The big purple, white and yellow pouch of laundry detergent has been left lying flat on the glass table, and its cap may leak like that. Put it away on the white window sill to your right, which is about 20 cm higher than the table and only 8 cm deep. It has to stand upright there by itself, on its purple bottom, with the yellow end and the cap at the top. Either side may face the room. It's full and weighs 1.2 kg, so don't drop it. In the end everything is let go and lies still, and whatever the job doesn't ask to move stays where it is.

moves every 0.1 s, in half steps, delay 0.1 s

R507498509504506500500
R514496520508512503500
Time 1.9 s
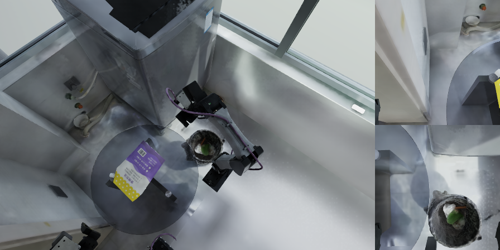C567 R499708351464588530564500576090 L395707226436555553564501576090

R535492543517526506500
R553486561527538509500
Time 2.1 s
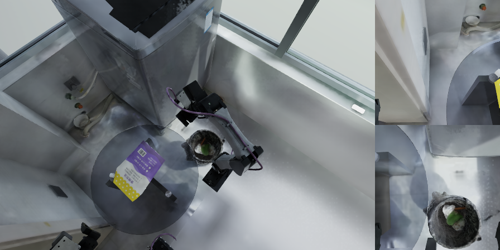C567 R500708354465587533568499574090 L395707226436555553564501576090

R577474576539552513500
R592462588548560516500
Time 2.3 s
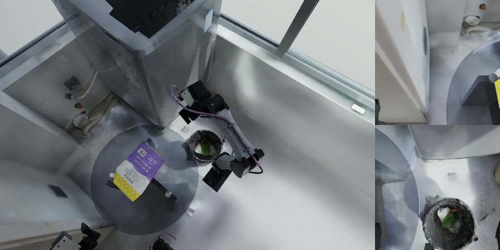C567 R506708358468584543576496565090 L395707226436555553564501576090

R612452590556570517500
R626444590562576518500
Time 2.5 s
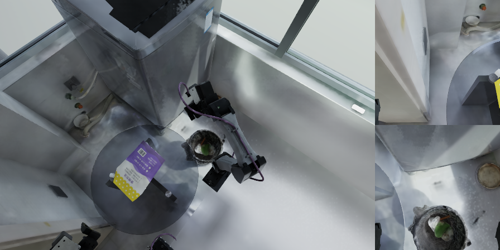C567 R515707364474577558586492550090 L395707226436555553564501576090

R638436575567580516500
R647428565570582517500
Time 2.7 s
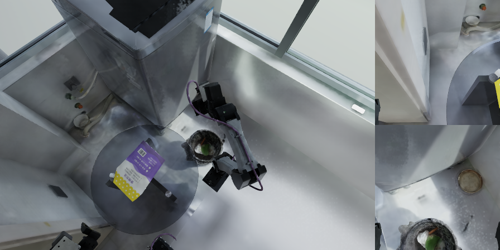C567 R526704370485568572595489530090 L395707226436555553564501576090

R648422544571580515500
R648420528569576515500
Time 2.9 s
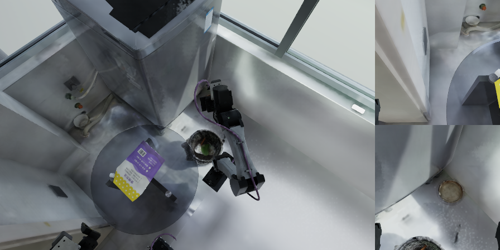C567 R535702372496559581598488513090 L395707226436555553564501576090

R630422510565568512500
R617428498559560509500
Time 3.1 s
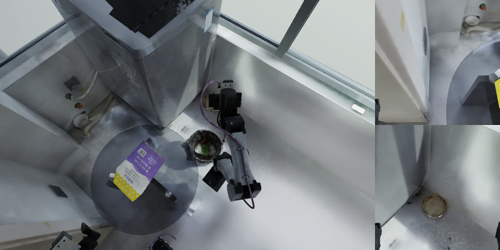C567 R546698374512546588599490492090 L395707226436555553564501576090

R583440494547546508500
R563448494539534507500
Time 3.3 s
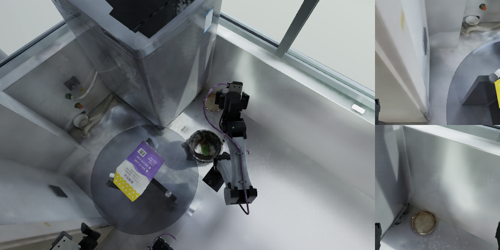C567 R555695373524536590597494477090 L395707226436555553564501576090

R537460496528522503500
R522474499518514502500
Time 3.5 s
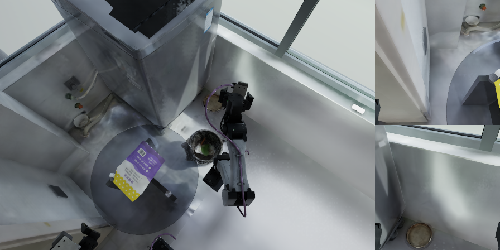C567 R559692373531529591595497469090 L395707226436555553564501576090

R512480499512508501500
R508486499510506501500
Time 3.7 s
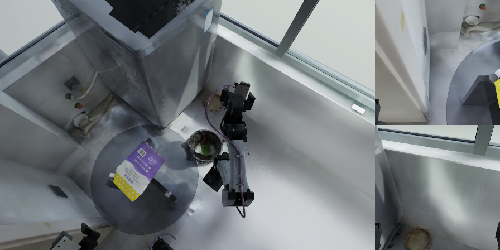C567 R560691373533526591594498466090 L395707226436555553564501576090

R506488501508504501500
R506488499508504501500
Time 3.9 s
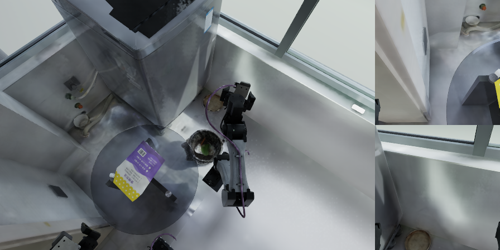C567 R560691373533526591594498466090 L395707226436555553564501576090

R504490499506502501500
R504494499
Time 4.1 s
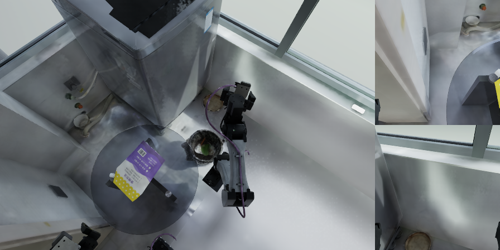C567 R560690373534524591594499465090 L395707226436555553564501576090

hold
hold
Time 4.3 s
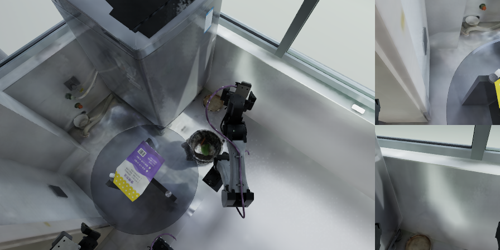C567 R561689373534523591594500465090 L395707226436555553564501576090

hold
hold
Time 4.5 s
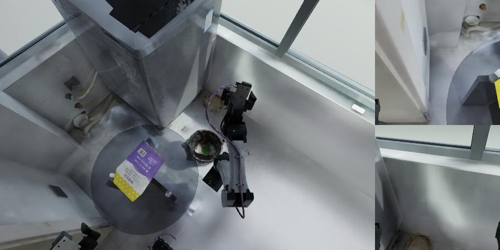C567 R561689373535523591593500464090 L395707226436555553564501576090

R485508506498494498500
R472514511497490494500
R437528518494478485500
R408538523491468477500
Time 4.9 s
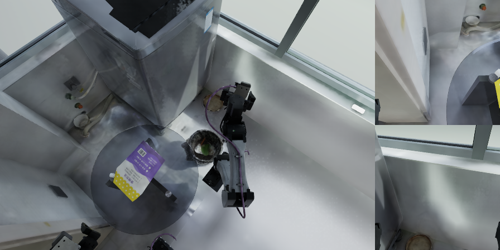C567 R559691373533523592594499467090 L395707226436555553564501576090

R375550521490456465500 L501504508500504500500
R359556517491452457500 L504508517498506500500
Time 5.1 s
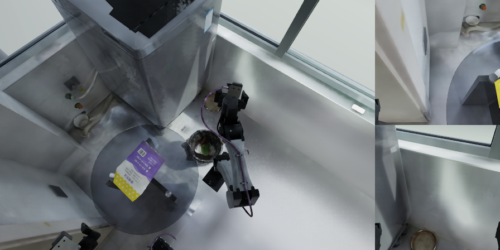C567 R548696375521524595598492481090 L395707226436555553564501576090

R339562498496446449500 L507520539496516500500
R329562483501442444500 L511528556494524501500
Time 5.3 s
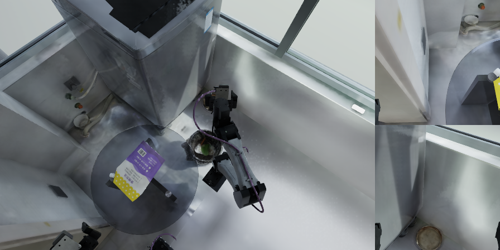C567 R537700376510525596598484493090 L396708227437556555566501575090

R324558456509438443500 L511540578490532503485
R326556438513438441500 L511546592489538505485
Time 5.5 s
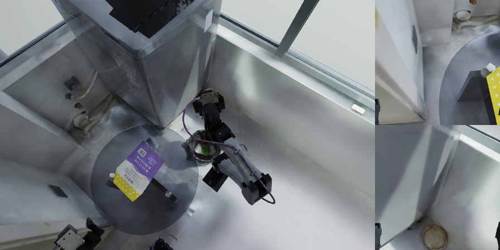C567 R518709373491527596593467518090 L398712233444559559573501568084

R339546416521438446500 L513552610489546507477
R353538405526440451500 L513554621489550509485
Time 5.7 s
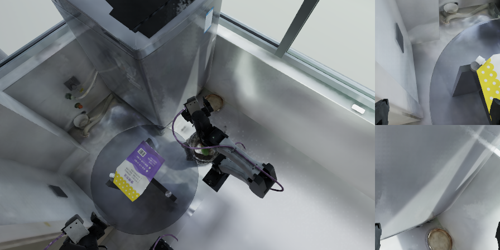C567 R506714367479527594585458531090 L400716240451561562579503561072

R376528398531446458500 L516556635489556511477
R392520398533450464500 L517558643489560511484
